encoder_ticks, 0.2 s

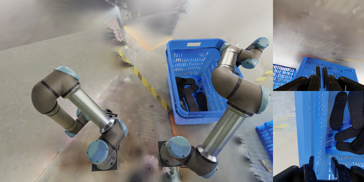R joints -126 -133 -63 -59 94 -35, 603 -809 531, 25 -9 -96, 2 100 -9, 37. L joints -40 -140 -137 -39 52 138, 358 176 227, 11 -83 -55, 96 23 -16, 7. Camera -154 12 1458, 52 -2 -85, -5 -100 -1
611,532,1335,1379,3121,1650,37,1590,455,490,1600,2637,3623,7

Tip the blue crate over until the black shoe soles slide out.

585,471,1433,1310,3144,1631,37,1590,455,490,1600,2637,3623,7
